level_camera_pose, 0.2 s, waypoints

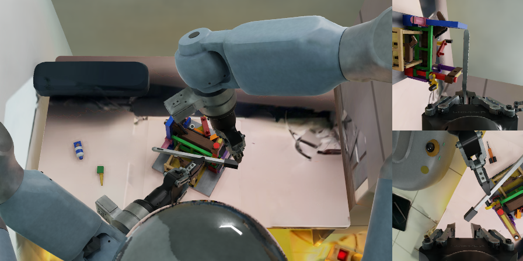R 82 967 408, 24 96 -16, -43 26 86, 29. L 11 1020 416, 62 27 74, 6 -95 30, 8. Camera 1215, 0 90 43, 100 0 0
R521742352524596484457526586029 L503755354562527574506405530008

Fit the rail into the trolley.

R522742354518596479471526592030 L503755355562526574506405529000
